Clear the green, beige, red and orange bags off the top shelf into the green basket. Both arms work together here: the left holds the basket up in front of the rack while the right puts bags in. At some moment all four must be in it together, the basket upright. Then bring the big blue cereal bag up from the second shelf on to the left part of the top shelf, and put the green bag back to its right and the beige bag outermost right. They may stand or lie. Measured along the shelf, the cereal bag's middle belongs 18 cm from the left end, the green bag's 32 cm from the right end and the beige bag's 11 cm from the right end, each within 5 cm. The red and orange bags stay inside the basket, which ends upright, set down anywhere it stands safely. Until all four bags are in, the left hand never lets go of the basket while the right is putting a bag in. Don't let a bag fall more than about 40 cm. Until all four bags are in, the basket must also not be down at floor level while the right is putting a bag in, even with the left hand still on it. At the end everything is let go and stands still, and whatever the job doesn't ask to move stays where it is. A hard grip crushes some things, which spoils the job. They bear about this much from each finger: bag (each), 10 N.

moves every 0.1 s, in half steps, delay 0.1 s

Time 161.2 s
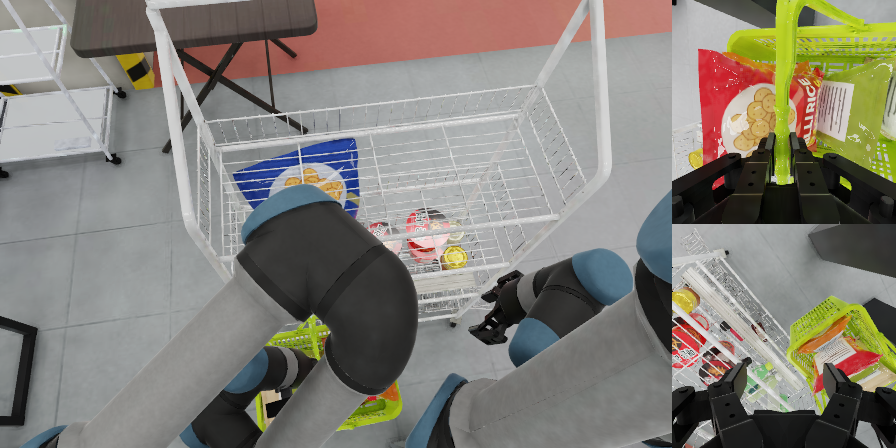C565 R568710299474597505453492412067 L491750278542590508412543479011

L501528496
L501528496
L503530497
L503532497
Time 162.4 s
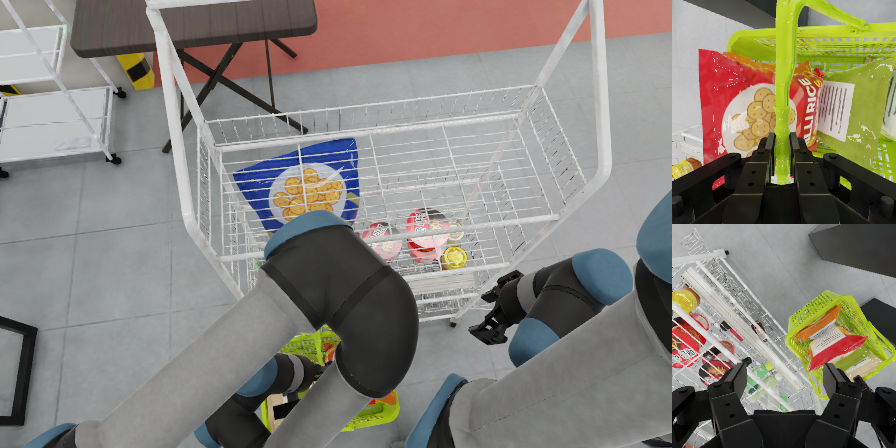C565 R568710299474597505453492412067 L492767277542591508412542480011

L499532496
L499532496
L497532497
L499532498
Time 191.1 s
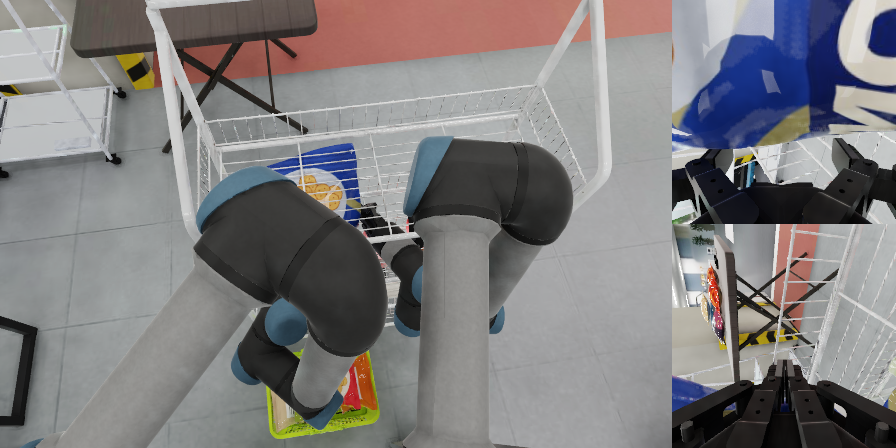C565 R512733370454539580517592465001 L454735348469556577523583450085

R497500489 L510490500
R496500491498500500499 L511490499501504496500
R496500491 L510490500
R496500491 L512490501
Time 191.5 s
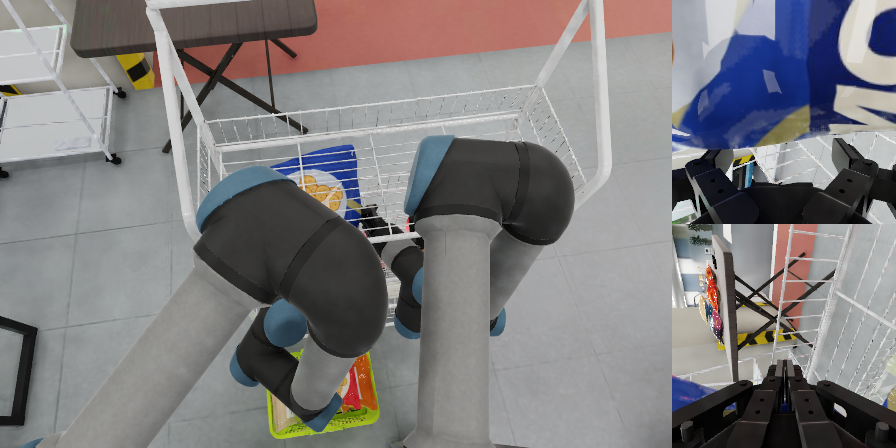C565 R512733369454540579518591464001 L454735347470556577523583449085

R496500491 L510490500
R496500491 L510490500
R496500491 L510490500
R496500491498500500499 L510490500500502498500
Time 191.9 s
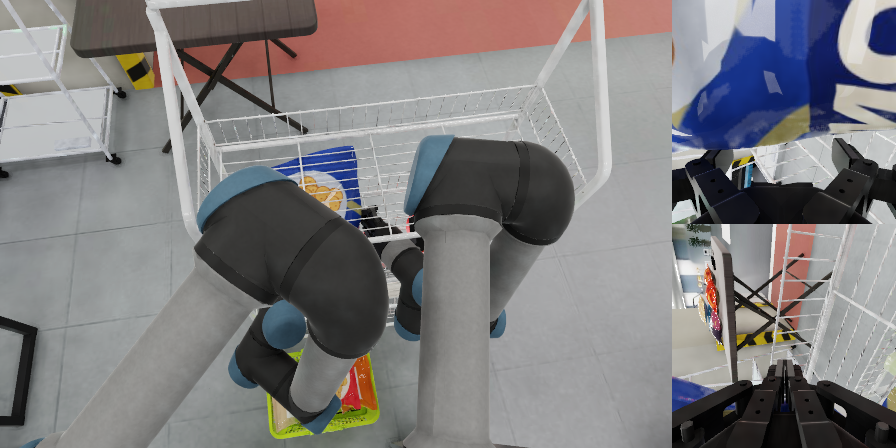C565 R512732368455541579518591463001 L454735347470557577523582448085

R496500491 L510490500
R496500491 L512490501
R496500491 L512490501
R496500491 L512490501501502496500
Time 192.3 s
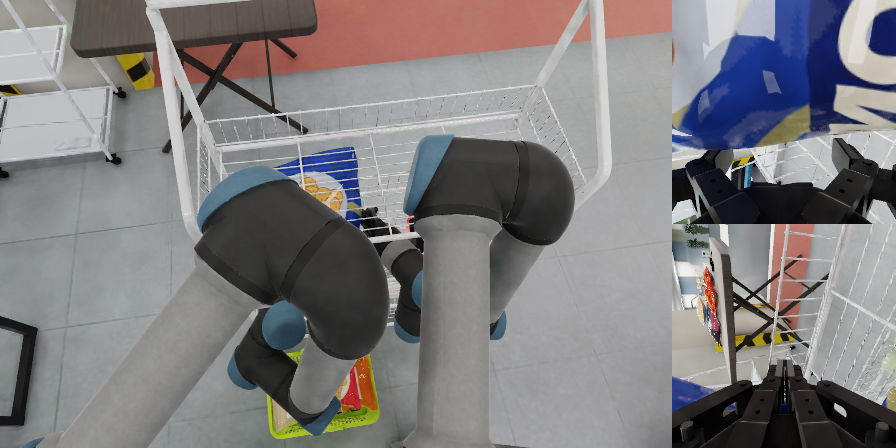C565 R512732367455541579518591462001 L454735346470557577523582448085

R496500493 L510492502
R495500495 L509492504
R495500495 L509490504
R495500495 L509492504
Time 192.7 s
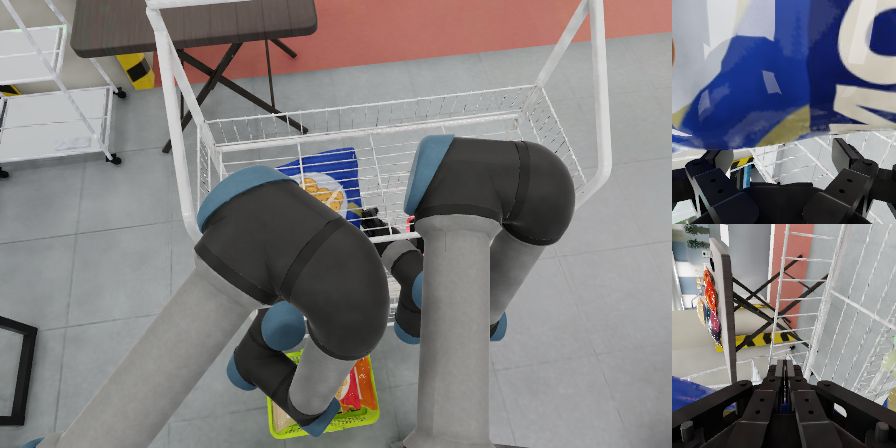C565 R512732367455541579518591462001 L454735345471558576523582447085

R495500497 L509492504
R495500497 L511492507
R495500497 L509492506
R497500497 L509492504
R495500497 L509492504
R495500497 L509492504
R495500497 L509492506
R495500497 L509492506
R495500497 L509492506
R498500485496500499499 L511490497499502498500
R500498473494502499499 L514490487497504497500
R502498467495502497499 L514488483497504495500
R500496467497502497499 L514490483497504495500
R500496467494500499499 L515490481497504495500
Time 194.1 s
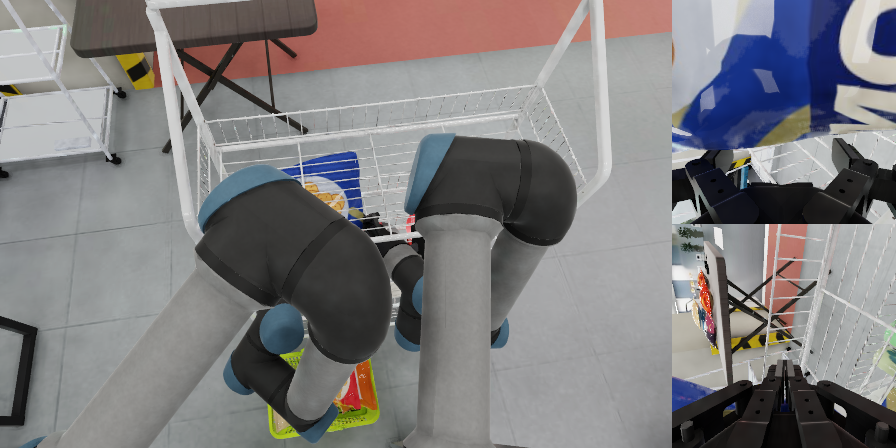C565 R513732363458544579518590460001 L455735342472560575523580445085

R500496467494502499499 L515490481497506495500
R500496467494502499499 L515488481497506495500
R502496467496502499499 L515488481497506495500
R502496467494500499499 L517488482497504495500
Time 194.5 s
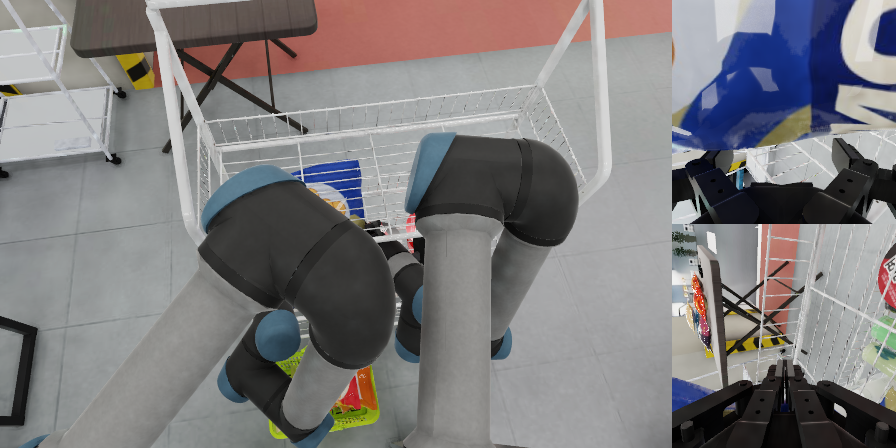C565 R514732357460547578518588456001 L455734338475563574523578442085

R501496469494502499499 L517490482497504495500
R502496467494502499499 L515490481495504495500
R502498467494502499499 L515490481497506495500
R502498467494500499499 L515488481495506495500
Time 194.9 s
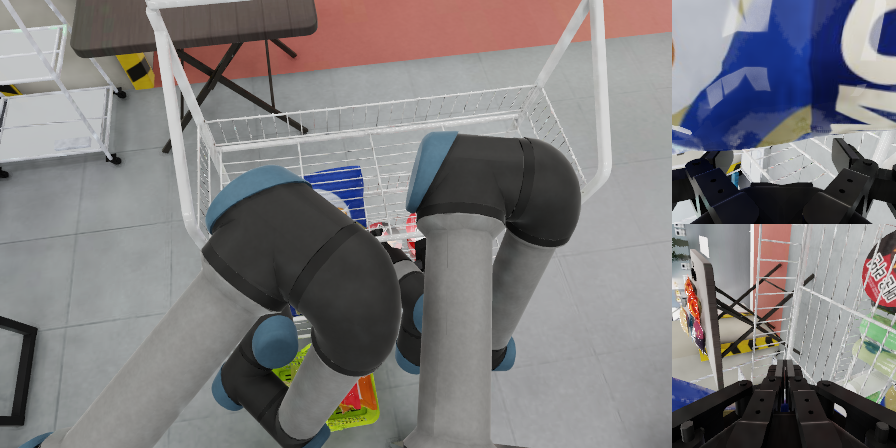C565 R515731351462550577518586453001 L456734334477565572522576438085

R502498467492502498499 L515490479495504495500
R501498469492502498499 L515490481493504494500
R501498469492502498499 L515492481495504495500
R500498467490500498499 L515490479493504496500
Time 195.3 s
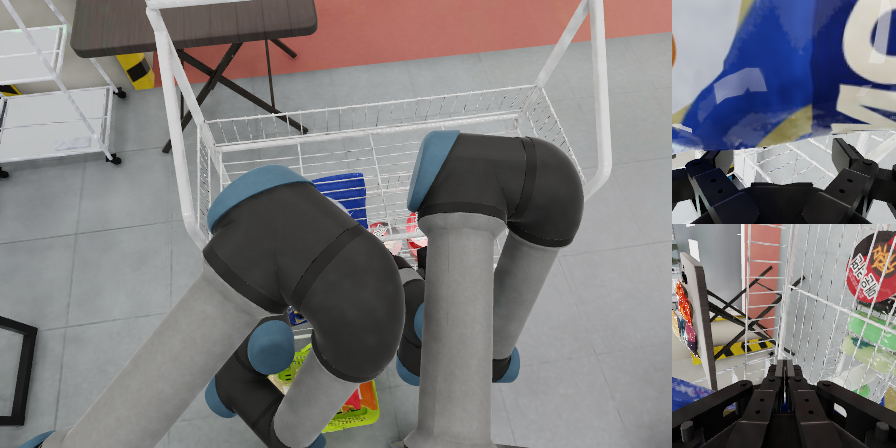C565 R517731346464554576518584448001 L457733329479569569522572435085

R499496469492500498499 L515492481493504496500
R499496469490502498499 L515490481491504494500
R499498469490502498499 L515492479491504494500
R499498471490500498499 L513492481493504494500
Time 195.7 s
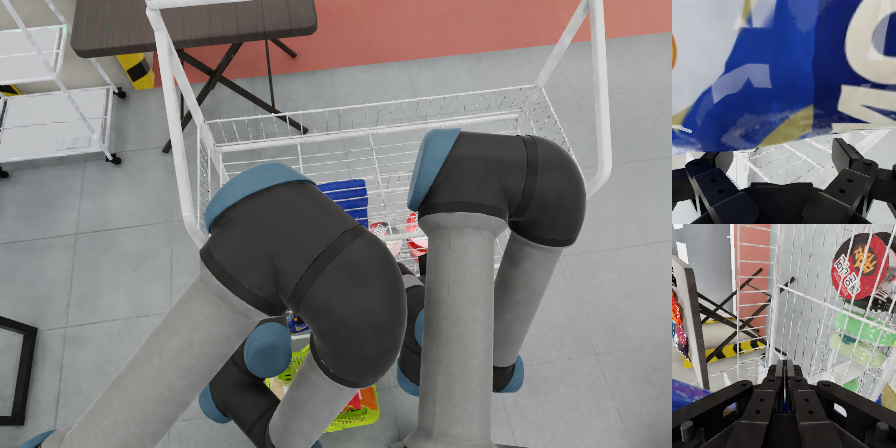C565 R517731341466559573519581444001 L458733325481573566522568430085

R499498471490500498499 L515492481493504494500
R499498469490500500499 L515492479491504494500
R499498469490500500499 L515492479491502494500
R499498471490500500499 L513492481493504496500
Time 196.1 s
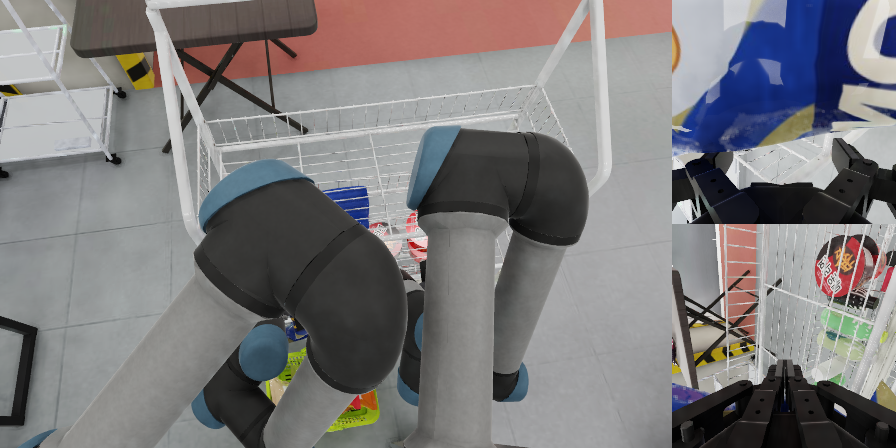C565 R518730335468564570519577439001 L458733321484577561522563426085

R499498469488502497499 L513492481493504496500
R501498471490502498499 L515492481493504496500
R499498469490500498499 L515492479491502494500
R499498469490500500499 L516492477491504494500
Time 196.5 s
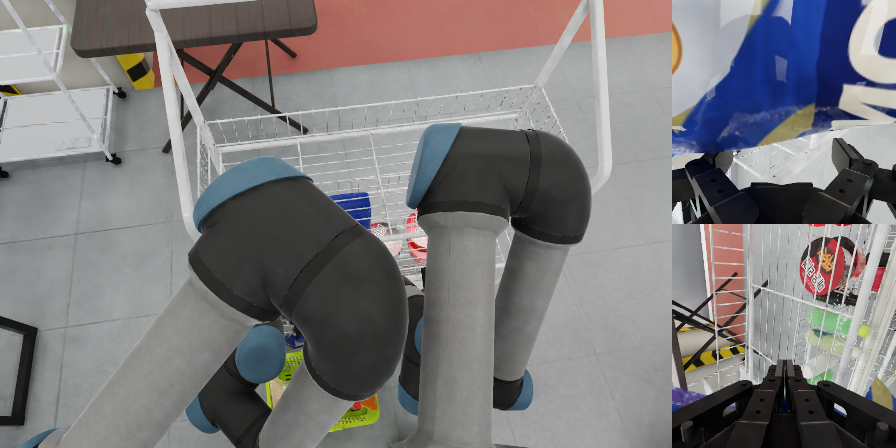C565 R519730331470569566519572434001 L459732316485581557522559422085

R499498469490500500499 L514492479491504494500
R499498471490502500499 L513492481491504496500
R499498469490502498499 L514494479491504496500
R499498469490502498499 L513494481491504496500
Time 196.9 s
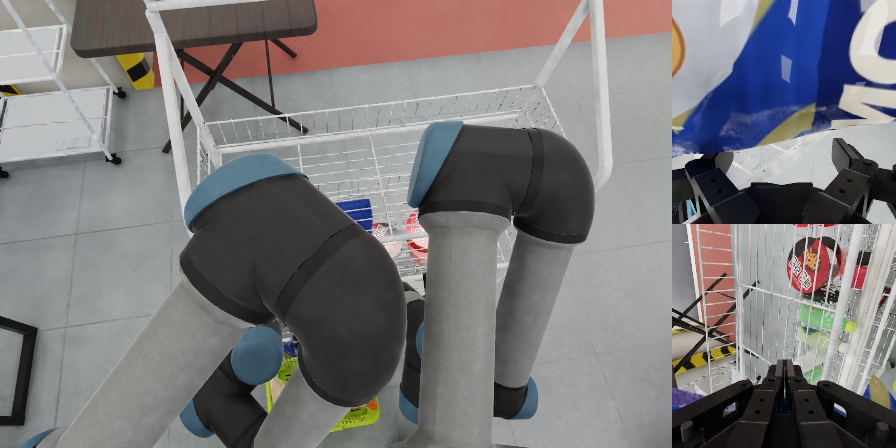C565 R520730325472573563519568429001 L460732312487584552522554418085

R499498469490500498499 L515494479491504494500
R500498467488500499499 L515492479491504494500
R499498469490500500499 L514494479491504494500
R499498469490502500499 L514494479491504496500
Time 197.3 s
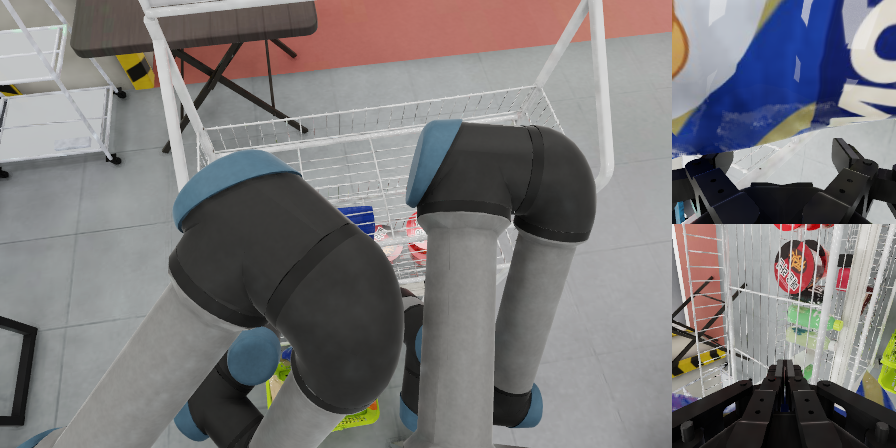C565 R521729320474577558519563425001 L460731308489588547521548415085

R499498469488502499499 L514494477491504496500
R499498469488502499499 L514492479491504496500
R497498468488500499499 L514492479491504496500
R497496468488500499499 L512492478489502495500
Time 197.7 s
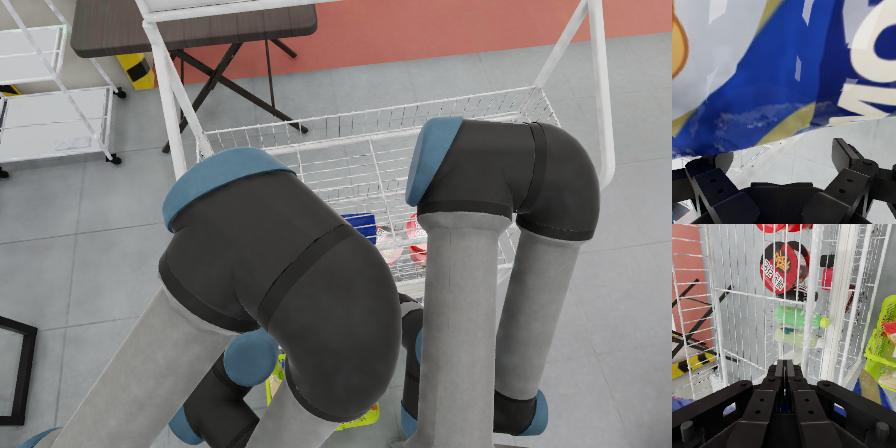C565 R521729315476581553518558420001 L461731303491591541520542412085

R496496474490500500499 L513492482493502496500
R498494477490498500499 L512490484491502494500
R496494474488498499499 L511488480491502494500
R497492470486498499499 L510486476487502493500
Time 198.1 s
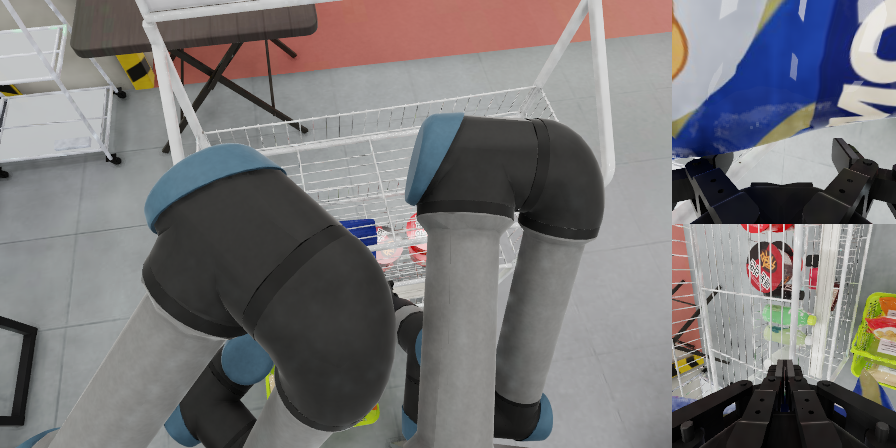C565 R522729311477585548518552417001 L461731299492593535520536409085

R497492470486500499499 L510488476487500495500
R497492470486500499499 L512488476487500495500
R495492470484498498499 L510488476487500495500
R495492470484498498499 L510486476487502495500
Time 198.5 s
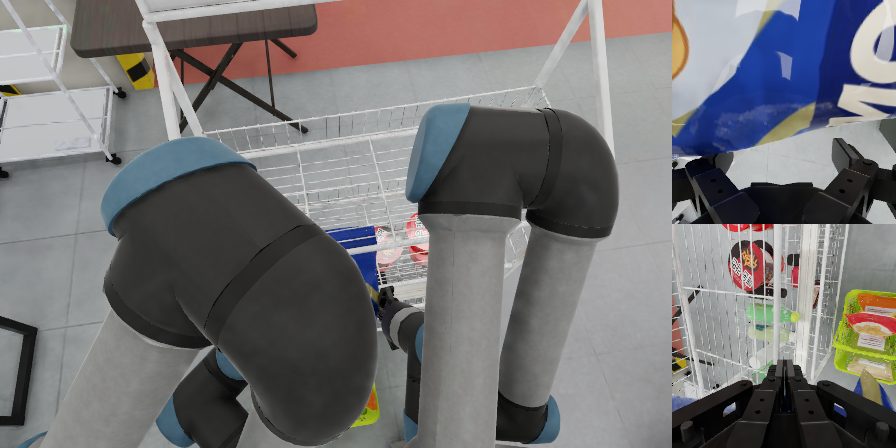C565 R522727305479589540519544412001 L462729294494596526521527406085

R495490470484498498499 L510486476485502494500
R497490470486500499499 L512486476487500495500
R497490470486498499499 L510486476487500495500
R497492470486498499499 L510486476487500495500
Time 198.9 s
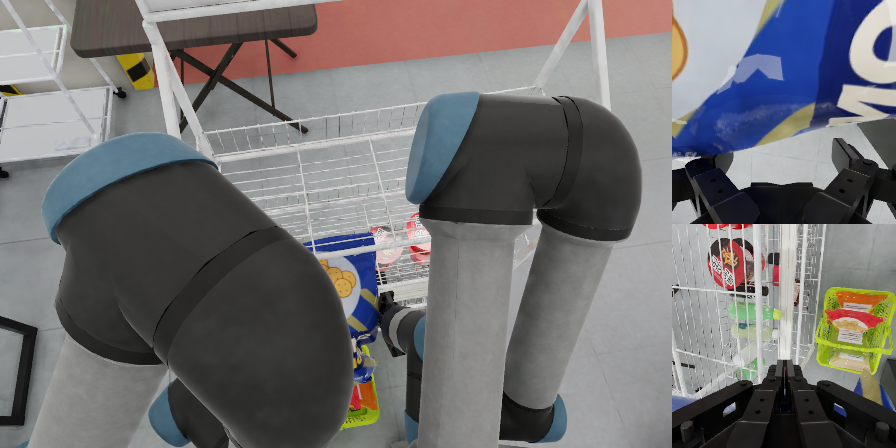C565 R522726300480593531519535408001 L462728288495598517521517404085

R495492470484498498499 L510486476487502493500
R495492470484500498499 L512486478487500493500
R496490468484500498499 L510486478487500495500
R497490468486498499499 L510486478487500495500
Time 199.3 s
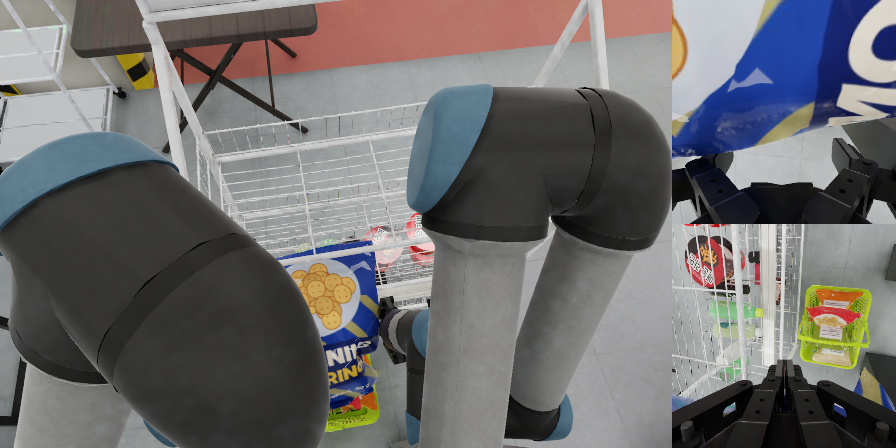C565 R522725295482596522520525405001 L462726283497600507521508403085

R497490468486498499499 L512486478487500495500
R497492470485498501499 L512486478487500493500
R497490470484500498499 L512486478487500493500
R497490470484500498499 L512486478487502493500
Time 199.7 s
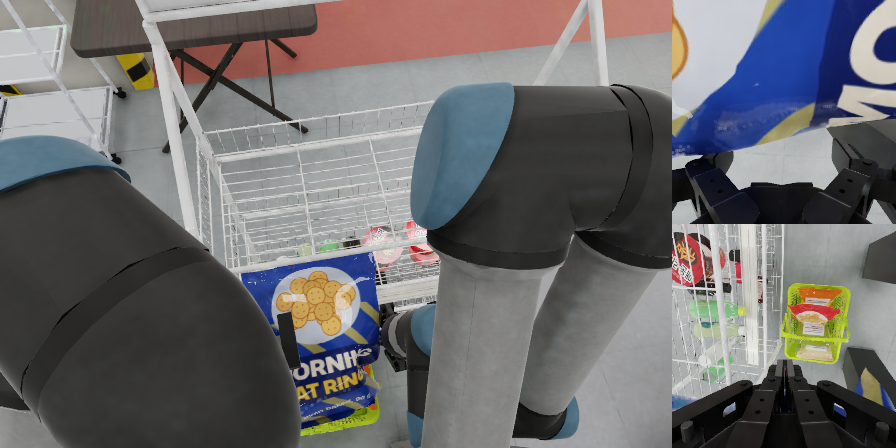C565 R522723290483598513520516403001 L462725278499600497522498402085

R497490470484500498499 L512486478487502495500
R496488474487498501499 L511482482489500495500
R496482476490498500499 L510478486491500494500
R496474483494500501499 L510470492495500495500
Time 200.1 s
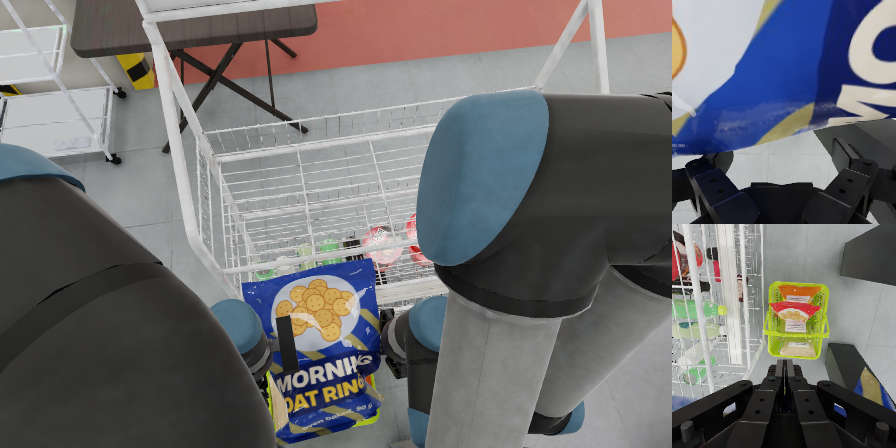C565 R523721285484599504521507402001 L462723273500599489522489403085

R497470487494500501499 L511466497
R496468493 L510464500
R495468497 L509464504
R496474499 L511468507
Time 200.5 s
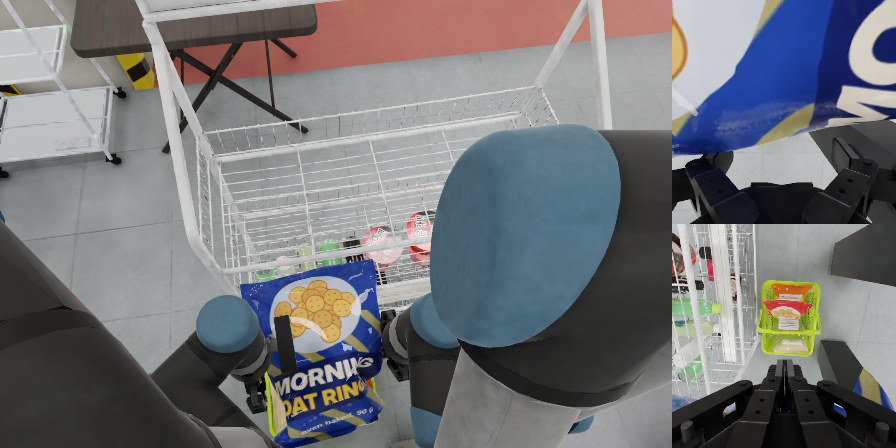C565 R523716283485599501521504402001 L462718271501599486521487403085

R496472499 L511468507
R497470497502500500499 L511466507
R496472499 L511468507
R496472499 L511468507
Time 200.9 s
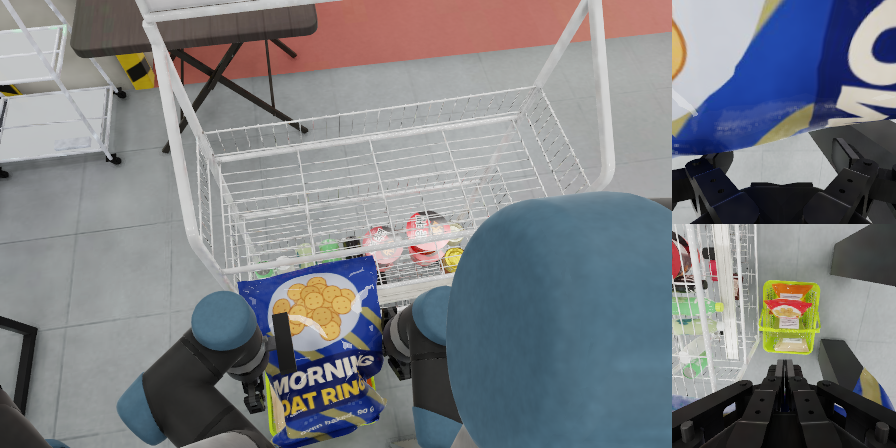C565 R522711283485599501520504402001 L462713271500599486521486403085

R496472499 L511466507
R496472499 L511468507
R496472499 L511468507
R496470501 L510466509
